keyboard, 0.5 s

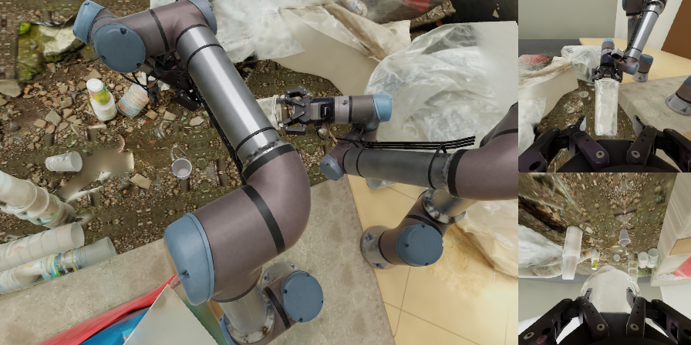R 163 736 404, -93 36 7, -7 1 -100, 67. L -11 672 414, 79 62 -5, -5 -2 -100, 87. Camera 1125, 16 95 28, 99 -16 0

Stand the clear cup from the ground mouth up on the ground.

R> a13 f95 w1 k2 l31 z20 L> r1
